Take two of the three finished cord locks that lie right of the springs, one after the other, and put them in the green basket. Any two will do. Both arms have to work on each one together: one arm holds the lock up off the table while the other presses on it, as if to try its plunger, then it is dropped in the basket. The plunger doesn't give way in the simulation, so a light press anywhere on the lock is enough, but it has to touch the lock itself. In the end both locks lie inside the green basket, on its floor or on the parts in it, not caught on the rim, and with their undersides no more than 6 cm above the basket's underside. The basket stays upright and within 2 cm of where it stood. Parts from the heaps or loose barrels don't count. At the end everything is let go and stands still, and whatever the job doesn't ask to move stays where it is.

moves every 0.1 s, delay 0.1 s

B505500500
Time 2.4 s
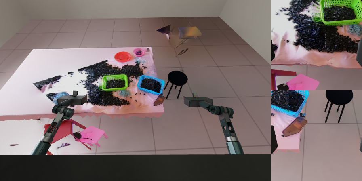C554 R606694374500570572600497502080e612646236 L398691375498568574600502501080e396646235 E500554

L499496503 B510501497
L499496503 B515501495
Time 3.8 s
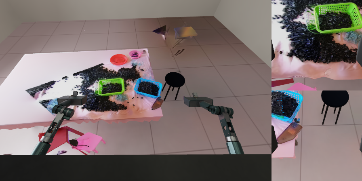C554 R606694374500570572600497502080e612646236 L398691374498568573600502501080e396646235 E500554

B519501493
B519501492
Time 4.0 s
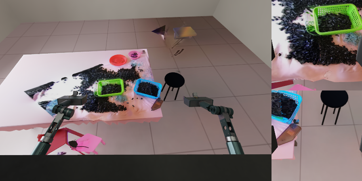C554 R606694374500570572600497502080e612646236 L398691374498568573600502501080e396646235 E500554

B519501493
B519501493
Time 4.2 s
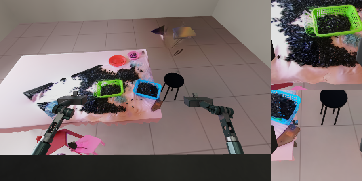C554 R606694374500570572600497502080e612646236 L398691374498568573600502501080e396646235 E500554

B519501492
B519501493
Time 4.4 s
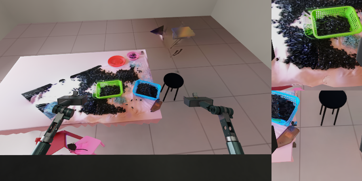C554 R606694374500570572600497502080e612646236 L398691374498568573600502501080e396646235 E500554

B519501493
B519500493
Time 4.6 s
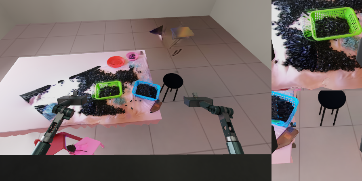C554 R606694374500570572600497502080e612646236 L398691374498568573600502501080e396646235 E500554

B519500493
B519500492
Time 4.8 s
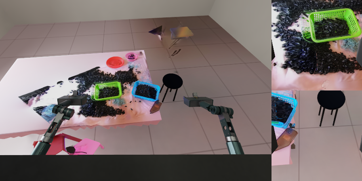C554 R606694374500570572600497502080e612646236 L398691374498568573600502501080e396646235 E500554

B520500492
B520500493
